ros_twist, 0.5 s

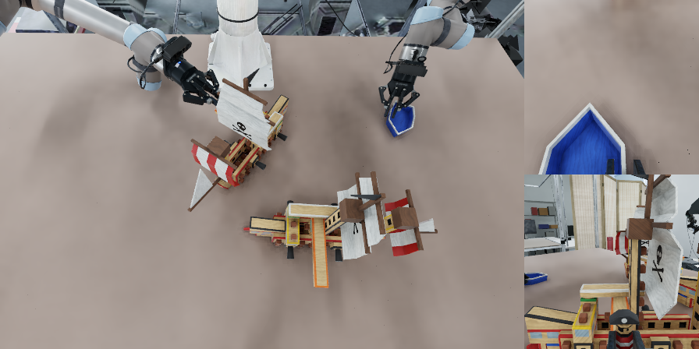R 300 -65 142, 58 78 -24, 80 -60 0, 19. L 266 538 28, 62 -15 -77, -42 -89 -16, 22. Camera 803 7 704, -42 7 -91, 6 100 5

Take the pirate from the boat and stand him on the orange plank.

right_twist: {linear: {x: 0.000, y: 0.000, z: 0.000}, angular: {x: 0.00, y: 0.00, z: 0.00}}
right_gripper: {position: 0.038}
left_twist: {linear: {x: 0.000, y: 0.000, z: -0.001}, angular: {x: 0.00, y: 0.00, z: 0.00}}
left_gripper: {position: 0.000}
